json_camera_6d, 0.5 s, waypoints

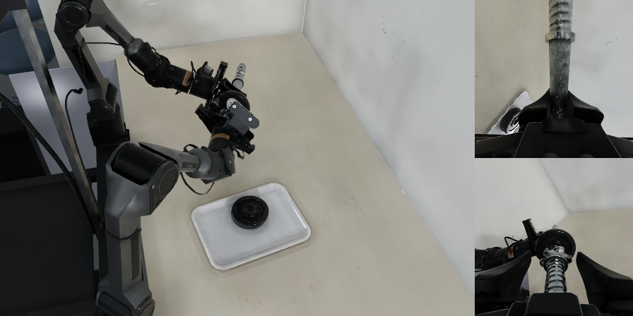R -19 -106 1163, 10 -55 83, 76 58 30, 84. L 5 -155 1249, 94 31 14, 33 -76 -56, 22. Camera 994, 0 -69 -73
{"right": {"position": [-0.019, -0.106, 1.163], "rotation": [0.644, -0.596, -0.479, 0.758, 0.581, 0.296], "gripper": 0.084}, "left": {"position": [0.005, -0.155, 1.249], "rotation": [0.065, -0.578, 0.814, 0.334, -0.756, -0.563], "gripper": 0.022}}

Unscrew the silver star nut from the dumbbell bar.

{"right": {"position": [-0.018, -0.102, 1.164], "rotation": [0.995, 0.054, -0.087, 0.003, 0.834, 0.552], "gripper": 0.069}, "left": {"position": [0.005, -0.155, 1.249], "rotation": [0.064, -0.578, 0.814, 0.334, -0.756, -0.563], "gripper": 0.000}}
